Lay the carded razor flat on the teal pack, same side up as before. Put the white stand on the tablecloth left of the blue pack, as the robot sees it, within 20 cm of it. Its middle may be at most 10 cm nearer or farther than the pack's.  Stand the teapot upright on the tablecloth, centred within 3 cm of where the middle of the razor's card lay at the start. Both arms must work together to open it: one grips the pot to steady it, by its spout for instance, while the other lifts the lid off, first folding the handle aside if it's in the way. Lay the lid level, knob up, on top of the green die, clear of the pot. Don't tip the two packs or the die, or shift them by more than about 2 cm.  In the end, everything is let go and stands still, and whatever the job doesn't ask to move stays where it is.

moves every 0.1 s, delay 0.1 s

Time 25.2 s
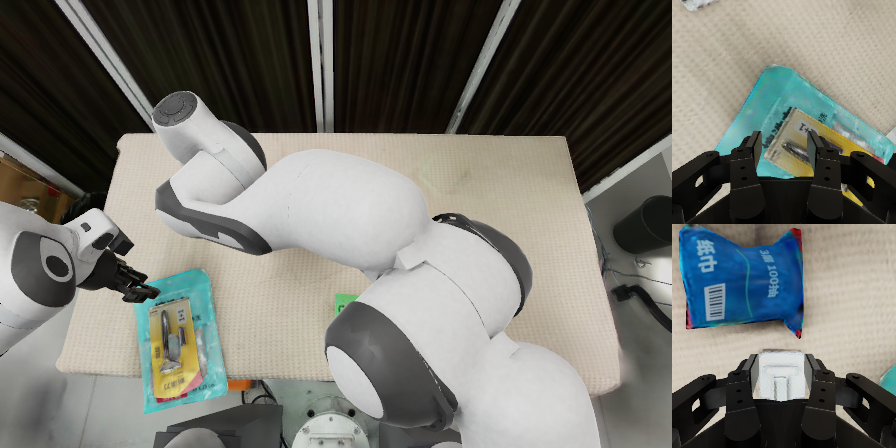C568 R442695344501600500481500402039e521587267 L403687295526596497573478436042e420550213

R533495488
R533494488
R533493489
R533494489
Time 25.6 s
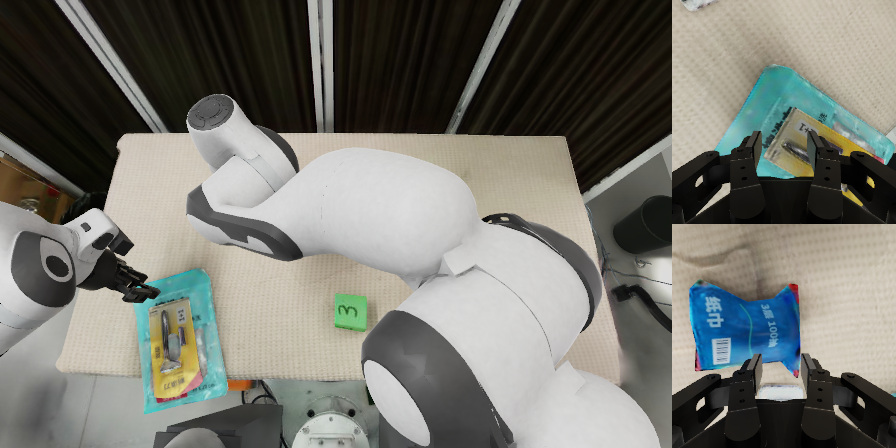C568 R455693340501600500481500402036e529578263 L403687295526596497573478436042e420550213

R533494489
R533494489
R532494489
R532494489
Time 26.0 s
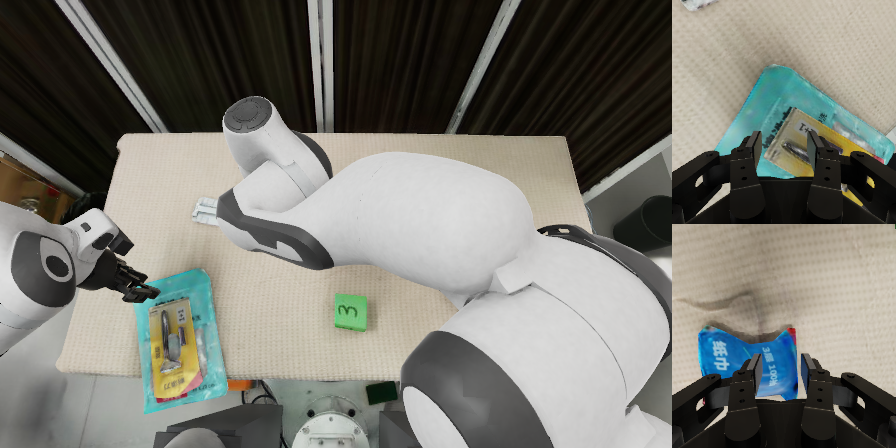C568 R469691337501600500481500402036e535570257 L403687295526596497573478436042e420550213

R532494489
R533494489
R533494489
R533495489
